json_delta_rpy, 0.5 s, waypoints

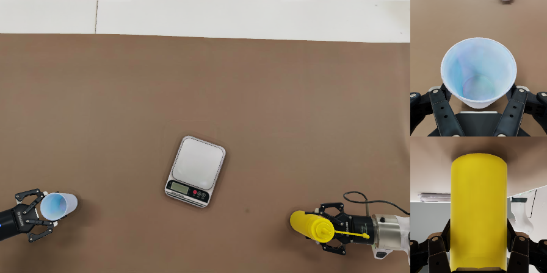R 313 -317 79, 2 93 -38, -100 2 1, 64. L 361 419 56, 32 -76 -57, -92 -39 0, 70. Camera 458 2 872, 14 -2 -99, 1 -100 2

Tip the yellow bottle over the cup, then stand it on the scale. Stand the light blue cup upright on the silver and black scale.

{"right": {"position": {"x": 79.5, "y": 73.5, "z": 73.0}, "rotation": {"roll": 0.0, "pitch": -0.7, "yaw": 3.0}, "grip": 0.28}, "left": {"position": {"x": 27.4, "y": -95.2, "z": 60.8}, "rotation": {"roll": 0.9, "pitch": 0.2, "yaw": -3.8}, "grip": 0.34}}
